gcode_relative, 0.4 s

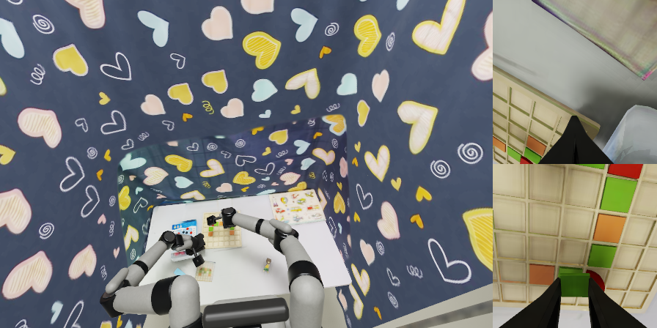R 502 60 42, 7 3 -100, 99 13 8, 23. L 398 198 18, 15 -36 -92, -28 88 -39, 0. Camera -87 -1 1164, 67 -4 -74, -8 -100 -1

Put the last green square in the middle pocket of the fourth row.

T1 G91 G1 X-1.0 Y28.7 Z-4.7 A0.8 B-0.5 C-5.2 S18.7
T2 G91 G1 X0.0 Y0.0 Z0.0 A0.0 B0.0 C0.0 S0.1
